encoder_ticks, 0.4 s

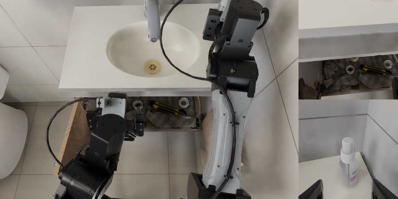R joints -4 104 126 -39 3 1, 516 -181 564, 95 -12 -30, -13 -99 -1, 54. L joints -23 52 66 -47 -19 -12, 276 86 429, 86 0 -52, 0 -100 1, 98. Camera 66 -14 981, 41 3 -91, 8 -100 0
2005,3228,3479,1600,2087,2064,54,1792,2640,2801,1509,1831,1907,98

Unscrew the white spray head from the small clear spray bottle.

2002,3233,3498,1615,2083,2061,53,1792,2640,2801,1509,1831,1907,98
